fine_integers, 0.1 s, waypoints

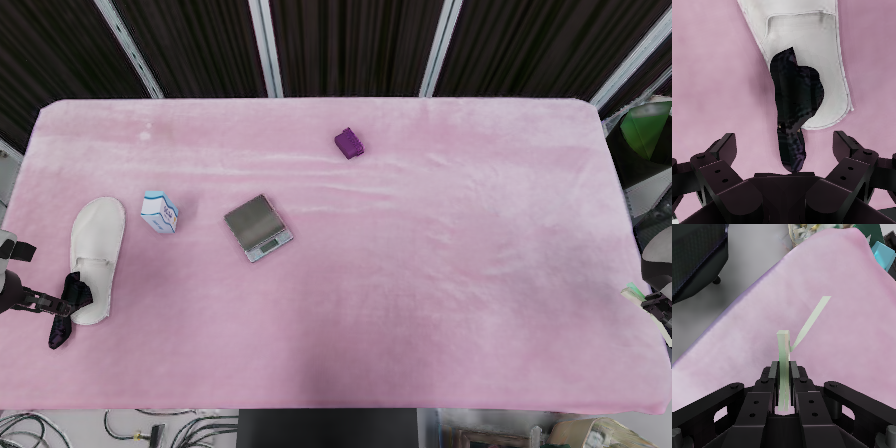R 405 -555 135, 3 -3 -100, -80 59 -5, 9. L 337 536 77, -1 -1 -100, -10 -99 1, 85. Camera 220 -14 861, 38 2 -93, 7 -100 0
40481,-55538,13464,-14074,27924,-715,868,33723,53553,7668,31272,-1643,-155,8471

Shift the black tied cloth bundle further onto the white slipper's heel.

39863,-55553,12948,-14129,28064,-52,0,33643,53552,7644,31313,-1572,-133,8456
